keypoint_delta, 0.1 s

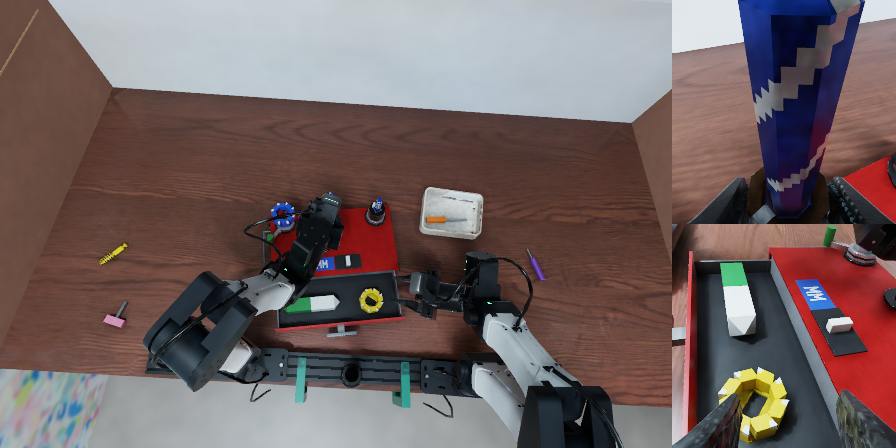R 147 819 181, -91 35 23, 19 -13 97, 44. L -4 802 371, 30 35 89, 94 2 -33, 28. Camera 931, 1 92 38, 100 -1 0

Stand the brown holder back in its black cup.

R500500500501500504499501495 L499508499473503508526504489
